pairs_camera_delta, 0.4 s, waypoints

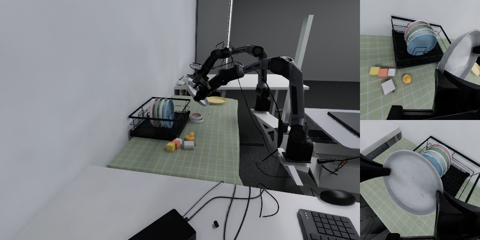R 88 -213 1299, -55 83 5, -46 -36 81, 4. L 90 -120 1155, -50 38 78, 50 -61 61, 6. Camera 576, 0 -92 -39

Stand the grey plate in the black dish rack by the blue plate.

R: position x=-1 y=-1 z=+1 rotation rx=-0.3 ry=+0.6 rz=+0.4 grip=-4 | L: position x=+0 y=-1 z=+1 grip=+30
